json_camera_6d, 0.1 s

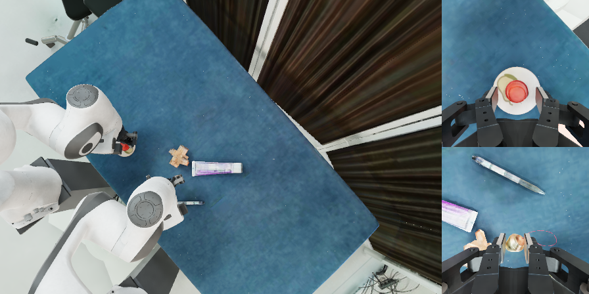R -168 113 929, -6 -3 100, -89 45 -4, 23. L -327 -10 1019, -3 33 94, -100 -4 -2, 48. Camera 1048, 0 -9 -100
{"right": {"position": [-0.168, 0.113, 0.929], "rotation": [0.444, 0.895, 0.053, -0.894, 0.446, -0.043], "gripper": 0.023}, "left": {"position": [-0.327, -0.010, 1.019], "rotation": [-0.029, 0.943, -0.330, -0.999, -0.037, -0.016], "gripper": 0.048}}

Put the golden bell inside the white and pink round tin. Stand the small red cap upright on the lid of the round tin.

{"right": {"position": [-0.179, 0.103, 0.931], "rotation": [0.444, 0.895, 0.052, -0.894, 0.446, -0.046], "gripper": 0.000}, "left": {"position": [-0.328, -0.014, 0.975], "rotation": [-0.018, 0.939, -0.344, -1.000, -0.022, -0.006], "gripper": 0.048}}
